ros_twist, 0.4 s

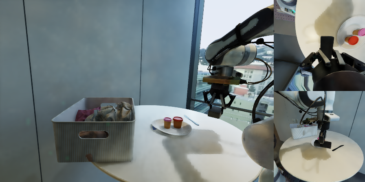R 259 -261 138, 2 1 -100, 99 15 2, 46. Camera 35 477 339, 74 -65 -16, -66 -75 3

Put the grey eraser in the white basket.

twist: {linear: {x: 0.076, y: 0.078, z: 0.034}, angular: {x: 0.02, y: -0.03, z: 0.16}}
gripper: {position: 0.007}
